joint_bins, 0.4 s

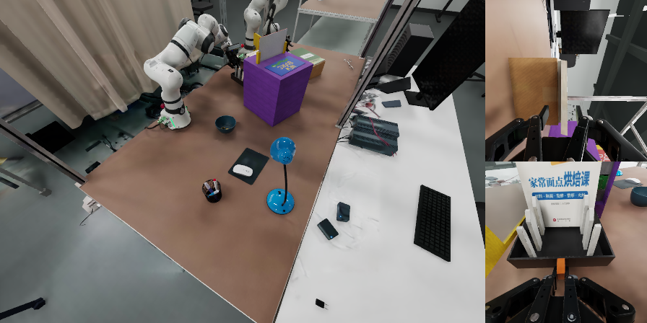R joints 80 62 31 -61 -62 82 139, 76 149 104, 66 -28 -70, -38 -92 0, 15. L joints 43 30 23 -153 -89 78 91, 349 677 136, 89 -45 1, 0 1 100, 53. Camera 856 -1144 861, -29 51 -81, 87 49 -1

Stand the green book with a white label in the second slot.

128 128 128 128 128 128 128 1 119 125 115 127 107 135 125 151
